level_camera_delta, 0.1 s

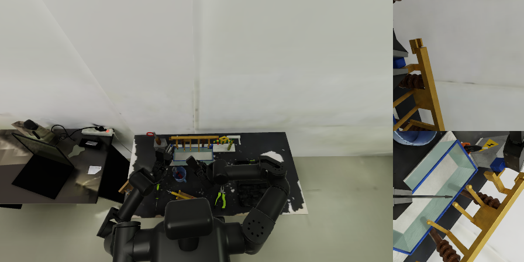R 1 1105 356, -22 72 66, 77 -29 57, 3. L -160 1062 444, 30 34 89, 95 -1 -31, 15. Camera 1300, 0 89 47, 100 0 0

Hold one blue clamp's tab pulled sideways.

R473481500516506517497 L497500500500499500485
